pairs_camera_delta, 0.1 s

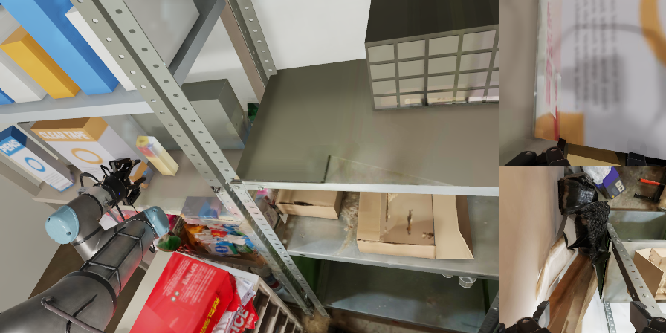R 555 105 337, 41 13 90, -91 0 41, 87. L -336 13 1039, 29 -41 86, -15 -91 -38, 55. Camera 929, -35 -59 -73

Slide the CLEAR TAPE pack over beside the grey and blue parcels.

L: position x=-21 y=+0 z=+11 rotation rx=-0.1 ry=+0.0 rz=+0.0 grip=-1
